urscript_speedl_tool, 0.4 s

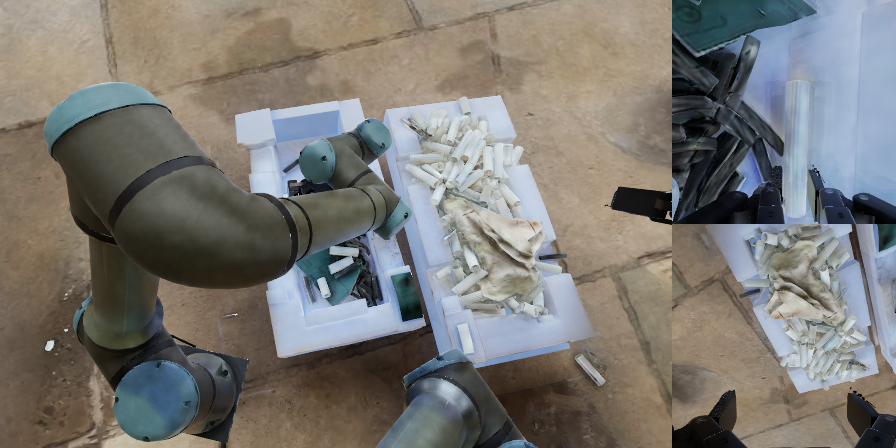R 400 462 190, 9 88 47, -98 -2 21, 88. L -103 917 386, -59 80 -13, -78 -60 -16, 23. Camera 1056, 0 94 34, 100 0 0

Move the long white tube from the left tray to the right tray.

speedl(in_tool([0.000, 0.000, 0.000, 0.00, 0.00, 0.00]), a=5) # right
rq_move(0) # right
speedl(in_tool([0.000, 0.000, 0.030, 0.00, 0.00, 0.00]), a=5) # left
rq_move(190) # left
